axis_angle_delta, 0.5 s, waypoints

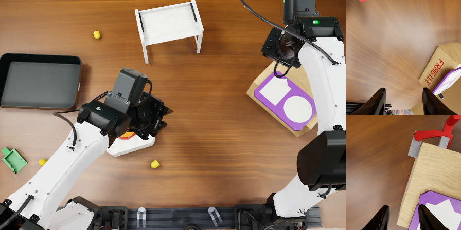R 427 -265 191, 33 -10 -94, -47 -88 -7, 30. L 258 39 166, 21 -57 -80, 75 -42 50, 37. Camera 29 22 903, 30 0 -95, -1 -100 0

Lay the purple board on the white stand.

right position: 7.4 13.2 -0.2; rotation: -0.13 -0.50 0.86 28.9; gripper: 3.0
left position: -1.9 -16.1 -3.7; rotation: -0.39 -0.92 0.08 33.2; gripper: 3.6
